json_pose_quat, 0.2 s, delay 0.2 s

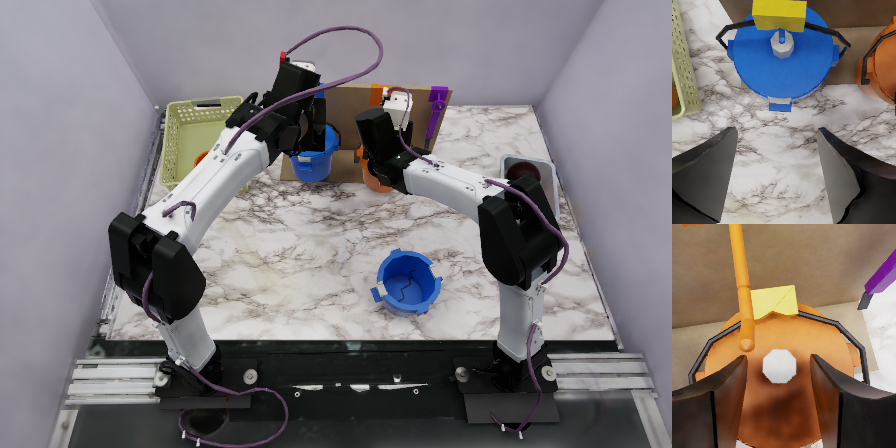R 504 -87 145, 88 -20 -43, -22 -98 1, 51. L 438 114 249, 76 -5 -65, -7 -100 -1, 66. Camera -109 44 852, 49 -1 -87, -1 -100 0
{"right": {"position": [0.504, -0.087, 0.145], "rotation": [0.064, 0.842, -0.089, 0.529], "gripper": 0.051}, "left": {"position": [0.438, 0.114, 0.249], "rotation": [0.012, 0.907, -0.035, 0.420], "gripper": 0.066}}

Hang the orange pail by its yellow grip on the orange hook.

{"right": {"position": [0.505, -0.084, 0.133], "rotation": [0.064, 0.847, -0.084, 0.521], "gripper": 0.050}}
